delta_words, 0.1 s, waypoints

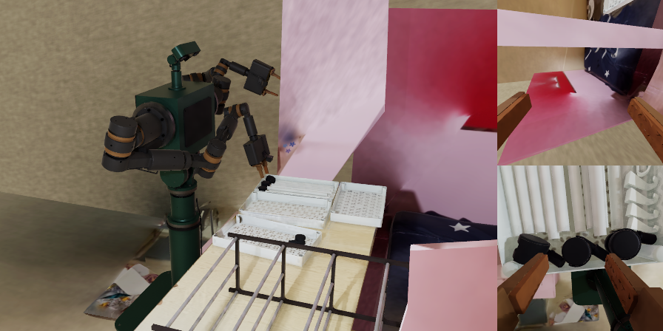R 64 740 1938, 28 95 -11, -39 1 -92, 44. L 135 441 2264, 89 35 -31, -32 94 14, 72. Camera 814, 0 34 94, 100 0 0

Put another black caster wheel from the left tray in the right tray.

R right 4 down 7 near 2 tipaway 1 cw 3 tipleft 2 close 1 L right 0 tipaway 0
